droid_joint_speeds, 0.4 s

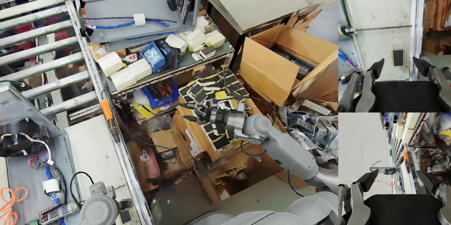R joints -61 40 24 119 145 -20 25, 510 -104 204, 64 74 -21, -12 -17 -98, 100. L joints -21 -7 61 -136 -164 36 -79, 274 266 69, 4 0 -100, -1 -100 0, 76. Camera 164 103 1012, 40 -18 -90, -40 -91 0

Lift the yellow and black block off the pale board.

[0.02, 0.00, -0.03, -0.02, 0.07, 0.00, 0.01, 0.00, 0.01, 0.01, 0.01, -0.03, -0.05, -0.03, -0.03, 0.25]
